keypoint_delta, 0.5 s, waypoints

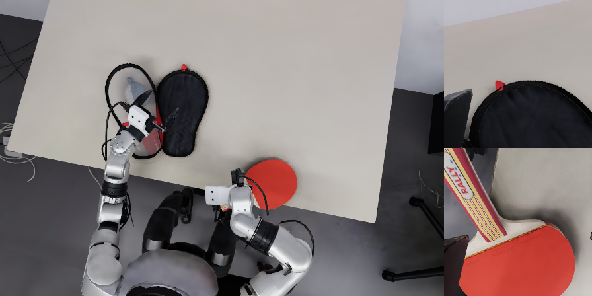R 52 831 -7, 4 99 16, -8 -15 99, 85. L -164 775 233, 56 17 81, 82 4 -58, 85. Camera 905, 0 99 13, 100 0 0

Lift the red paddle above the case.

R487510476582478494508513476
